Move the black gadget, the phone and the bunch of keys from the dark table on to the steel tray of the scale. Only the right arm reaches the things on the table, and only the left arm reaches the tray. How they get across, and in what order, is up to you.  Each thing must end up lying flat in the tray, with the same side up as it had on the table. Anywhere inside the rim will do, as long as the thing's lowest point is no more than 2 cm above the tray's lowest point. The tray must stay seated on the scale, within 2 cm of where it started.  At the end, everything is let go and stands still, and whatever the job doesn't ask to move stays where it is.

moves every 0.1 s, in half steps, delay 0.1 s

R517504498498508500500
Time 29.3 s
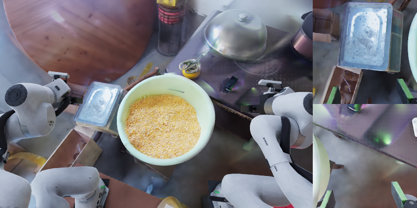C559 R610689351500589545600502497088e590641203 L391683363500587549600502497087e404642213

R536510496496514501500
R557516495492522500500
R564518497490526500500
R567516495490526500500
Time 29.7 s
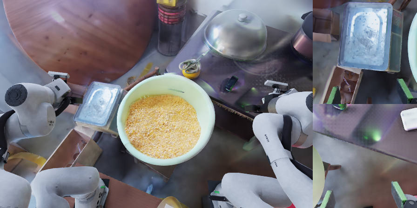C559 R618691350504591542599503485088e587638206 L391683363500587549600502497087e404642213

R567516495490526500500
R567516493491526502500
R565518495491526502500
R567516495491526502500
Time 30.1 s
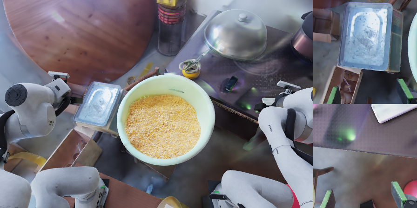C559 R631695348510593534594502466088e582632214 L391683363500587549600502497087e404642213

R566516497491526502500
R566516497491526502500
R567518495491526502500
R565516495491526504500
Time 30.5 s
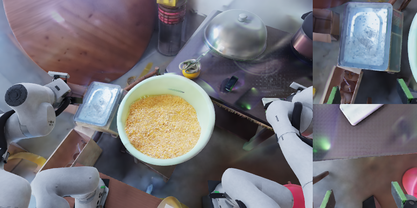C559 R645699347514596526585502448088e581625224 L391683363500587549600502497087e404642213

R567516495493526504500
R567516495493526504500
R565518495493526504500
R567516495492526506500
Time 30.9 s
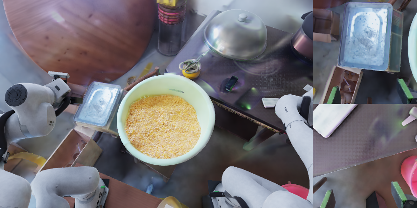C559 R658702345515597518573501432088e584620235 L391683363500587549600502497087e404642213

R567516495492526506500
R567516495492526506500
R563516496494526507500
R563516496494526507500
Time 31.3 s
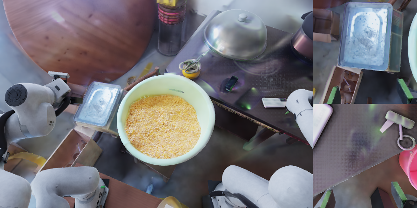C559 R672706344513599510558501419088e589616247 L391683363500587549600502497087e404642213

R564516497494526509500
R564516497496526509500
R564516497496526509500
R563516494496526507500
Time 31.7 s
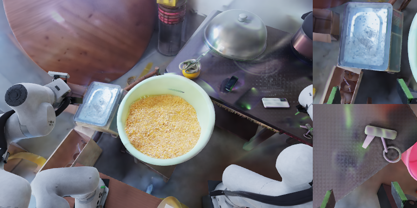C559 R686710343508600504541501409088e597614259 L391683363500587549600502497087e404642213

R556514497496524507500
R537510499499514506500
R529506501499512506500
R525506500499512504500
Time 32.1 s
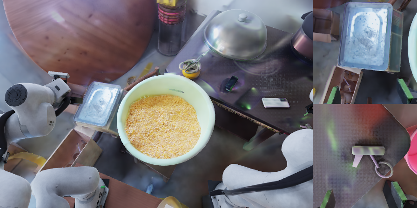C559 R696713342504600502527500404088e603615267 L391683363500587549600502497087e404642213

R531508497497512503500
R523508499499508504500
R516502502499506504500
R510500500
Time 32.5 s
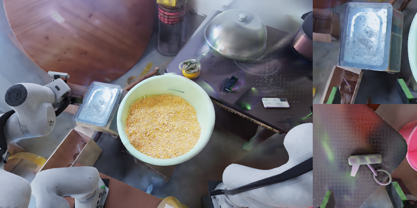C559 R701714341502600500520500402088e607616272 L391683363500587549600502497087e404642213

R510502500500504502500
R510504500500506502500
R513504499
R512504501500504502500
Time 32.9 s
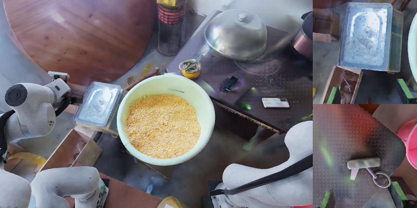C559 R703715341501600500517500401088e608616273 L391683363500587549600502497087e404642213

R510504500501506502500
R508502500
hold
hold
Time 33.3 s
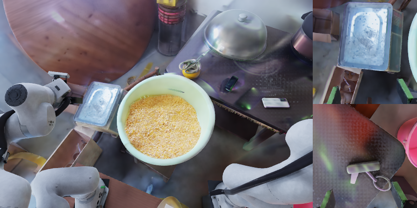C559 R705715341500600500514500401088e610616275 L391683363500587549600502497087e404642213

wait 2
R502514499
R507530497
R511544496
R511544496500502500500
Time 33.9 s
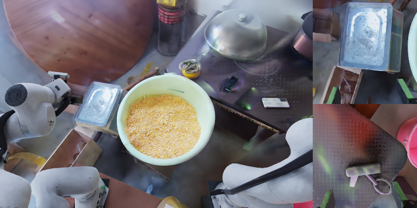C559 R705719341500600500514500401088e611617276 L391683363500587549600502497087e404642213

R509536498
R504520499
R502516499
R500516498
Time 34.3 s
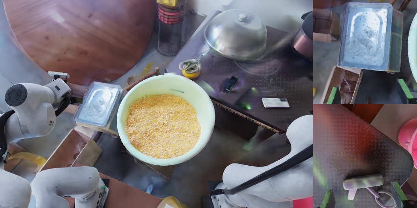C559 R707725340499600500513500401088e613618279 L391683363500587549600502497087e404642213

R502520499
R502518500
R502510500
R500510498
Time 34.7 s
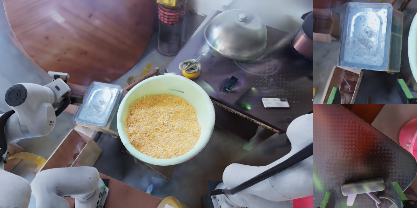C559 R707729340499600500513500401088e614618280 L391683363500587549600502497087e404642213

R500514498
R500516500
R502508500500502498460
R502500500500502498460
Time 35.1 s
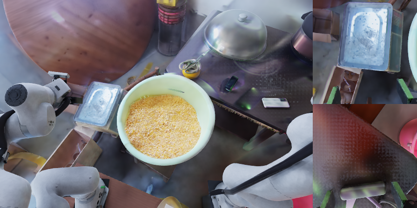C559 R707731340500600500513500401086e614619280 L391683363500587549600502497087e404642213

R500498500500500500460
R498498500500500500460
R498498500500500500460
R500498500500500500460
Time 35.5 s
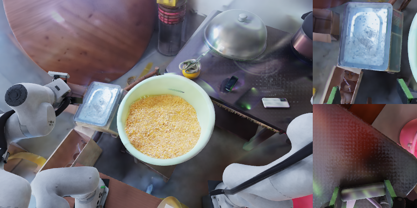C559 R707731340500600500512500401068e614619281 L391683363500587549600502497087e404642213

R500500500500500500460
R500500498
hold
R500480500
R500460500
R489438502
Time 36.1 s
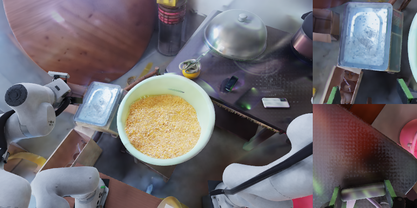C559 R707729340500600500512500401068e613618280 L391683363500587549600502497087e404642213

R479434503
R478446505
R465468510500504500490
R447484516
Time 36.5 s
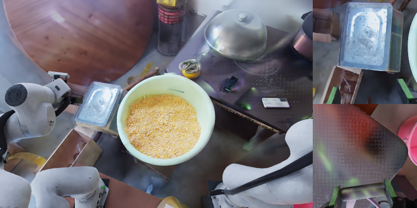C559 R703717341500600500512500401068e609616274 L391683363500587549600502497087e404642213

R429492522498504500490
R431492521
R434500517500504500490
R434500519500506500490
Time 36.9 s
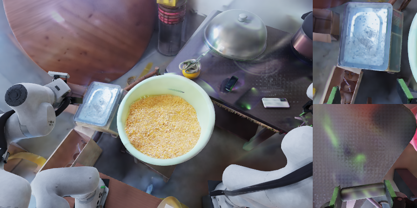C559 R689715346499600500509500400068e604615269 L391683363500587549600502497087e404642213

R434498519
R434496519500504498490
R434498519500506498490
R434498519
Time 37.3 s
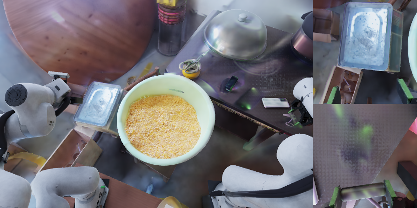C559 R675714350499600500505500400068e599614264 L391683363500587549600502497087e404642213

R433498521500504500490 L514502503496494499464
R436498520500506500490 L525502506494488501464
R434498519 L542502512489480502467
R431498521500504500490 L548502513488476499476
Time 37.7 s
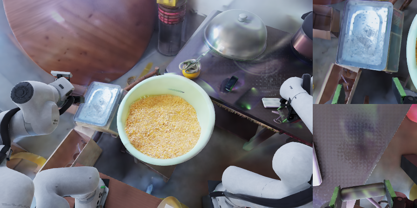C559 R661714354500600500502500400068e595614260 L395684364497588546600502503071e405640215

R431498521500506500490 L553504512486476499486
R431496521 L553504512488476497495
R431496521500504500490 L555504513488474497500
R431498521501506502490 L555504513488474497500
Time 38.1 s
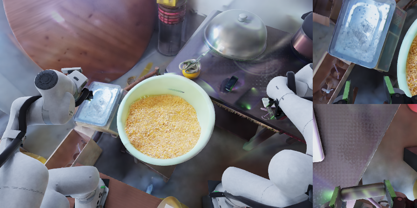C559 R647713359500600500499500400068e592614257 L406685366491592537598501521052e410634222

R433498521 L554502515486474497500
R434498519500504500490 L552502514486476497500
R431496521500506500490 L552502514487476495500
R429496520 L555504513489474495500
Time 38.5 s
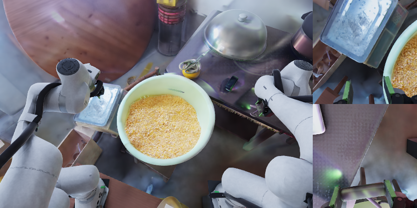C559 R633713363500600500496500400068e590614256 L417686369488596527592501538052e415628231

R431496521500504500490 L555502513489474495500
R432498519500506500490 L556502513489476495500
R431498521 L554502515489476493500
R433496521500504500490 L555504513490476491500
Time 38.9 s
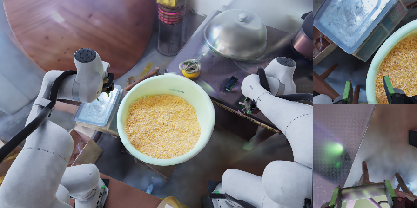C559 R619712367500600500493500400068e588614255 L429687372488598517584501555052e417623241

R433496523500506500490 L555504513490476491500
R431498523 L555504513490474491500
R433498523500504502490 L556504515490474491500
R433498523500506502490 L556504515490476491500
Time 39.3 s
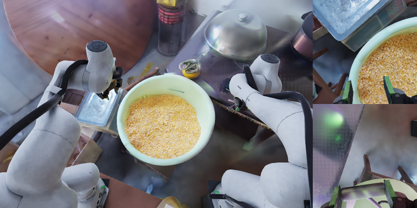C559 R604712372500600500490500401068e587614257 L440688374492599508572501569052e418620251

R431496523 L555502513490476491500
R433498523500504500490 L555502513492476490500
R433498523500506500490 L555502513492476490500
R433498523 L556504513492476490500
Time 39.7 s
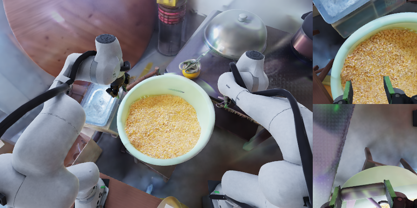C559 R590711376500600500486501401068e587614259 L451689377498600501559501581052e418618261

R433498523500504502490 L556504513492476490500
R433496523500506502490 L556504515495476488500
R431498523 L555504513495474488500
R430498525498504500490 L556504513496474489500
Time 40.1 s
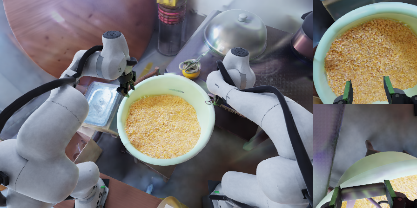C559 R576710380500600501483501401068e586614264 L463690379506600496543501590052e417617269

R433498523498506500490 L556504513496476489500
R435496524 L556504515497476487500
R433496523500504500490 L556504515497476487500
R433498523 L556506515497476487500
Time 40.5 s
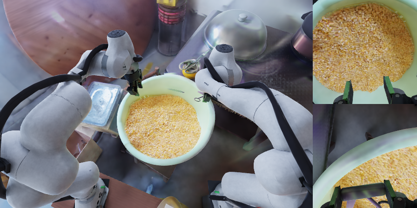C559 R562710385500600500480500402068e586615270 L474691382516599496526500597052e416617274

R432498525500504500490 L558504514497476487500
R433498523500506500490 L556504515499476487500
R433496523 L556504515499476487500
R433498523498504500490 L556506513499476487500
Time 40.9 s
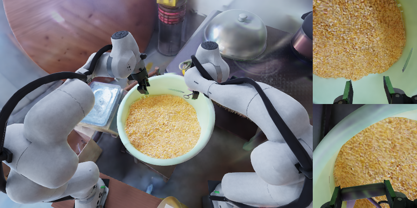C559 R548709389500600501477501403068e585616278 L486692385525597498508500600052e416617279

R434498526498506500490 L556506513501476488500
R441498523 L550504514500478490500
R461498516 L533504508502486492500
R471498512500502500490 L525502506501490494500
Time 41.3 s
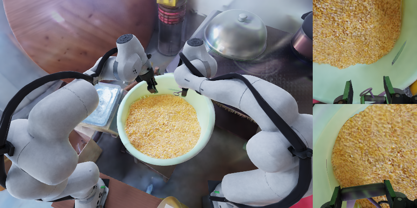C559 R536709393500600500475500403068e585618286 L495692387532595502493500600052e416617281

R471498512 L523502506501488494500
R467498511500502500490 L526502504499490494500
R484500507 L514504503499494496500
R490500506 L509502504500496498500
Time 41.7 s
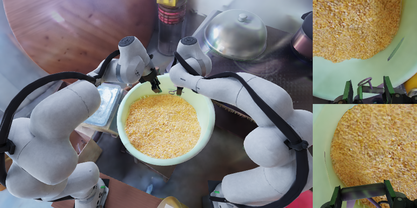C559 R529709395500600500473500404068e584619290 L500693389536593505485500599052e416617282

R488500505 L514500503500494498500
R484500507500502500490 L516502504500494498500
R486500505 L515504506501494496500
R488500505 L513504505501494496500
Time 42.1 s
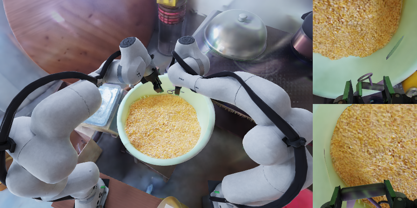C559 R527709396500600500473500404068e584620292 L503693389538592507481500598052e416617283

R488500505 L514502501500494498500
R488500505 L512502501500496498500
R488500505 L511500505500496498500
R493500504 L507502504
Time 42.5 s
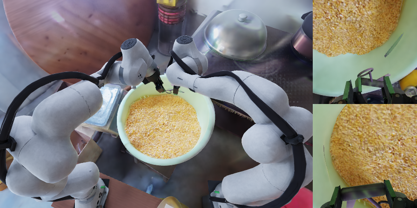C559 R525709396500600500472500404068e583620293 L505693390539592509477500597052e416617284

L504502501
hold
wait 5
L508514500
L516526500502500500500
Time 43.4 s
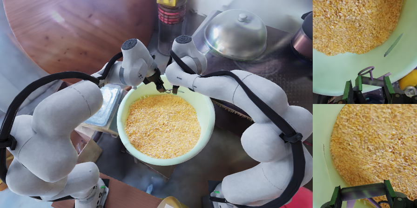C559 R524709397500600500472500404068e583621294 L506694390539592509477500597052e416617285

L520536503
L516532504
L511522505
L510516502
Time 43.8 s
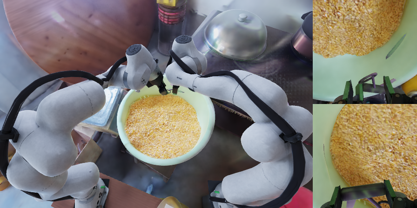C559 R524709397500600500472500404068e583621294 L509700390539591510477500597052e415618288

L508514502
L504508501
L503508503
L504508501
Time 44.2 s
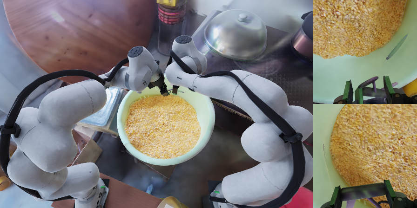C559 R524709397500600500472500404068e583621294 L510702391539591510477500597052e414618291

L504510501
L504512501
L503512503
L504508501
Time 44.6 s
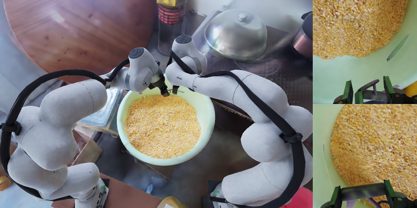C559 R524709397500600500472500404068e583621294 L511704391539592510477500597052e414618292

L501502502502500499460
L500498500502500500460
L499500498500500500460
L498500500498500500460
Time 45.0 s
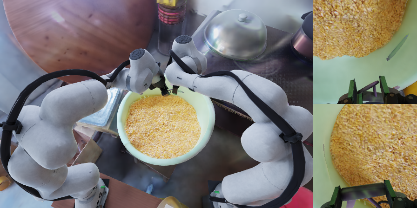C559 R524709397500600500472500404068e583621294 L512705391539591511477499597038e414619293

L498500500498500500464
L498500500500500500464
L500500498500500500464
hold
R500500500500502500518
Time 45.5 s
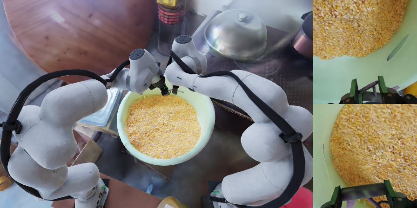C559 R524709397500600500472500404068e583621294 L512705391539591511477499597035e414619293

R500498500500502500518
R500498500500502500518
R500498498500500500512
R514490493 L486498507
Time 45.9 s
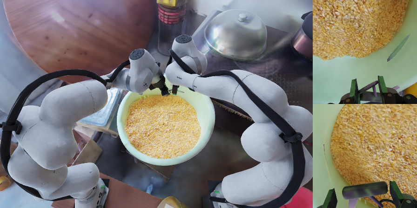C559 R524708397500600500471500404084e583620294 L512705391539591510477499597035e414618292

R529478488 L473500510
R549468485 L452502513500502500490
R557470485498498500500 L446502510
R562488488 L442502509500506500490
